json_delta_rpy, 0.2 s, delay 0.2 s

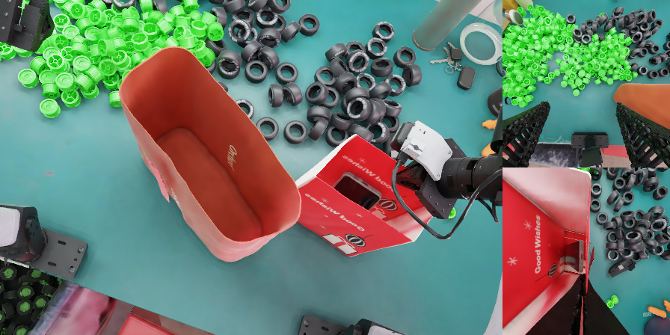R 271 -256 228, 11 41 -91, 96 -27 -1, 3. L 274 350 317, 46 -1 -89, 0 -100 2, 94. Camera 5 1 853, 31 -4 -95, 30 -95 13

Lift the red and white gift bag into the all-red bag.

{"right": {"position": {"x": -3.8, "y": 1.3, "z": 33.6}, "rotation": {"roll": -0.2, "pitch": -2.5, "yaw": -3.6}, "grip": 0.00}}
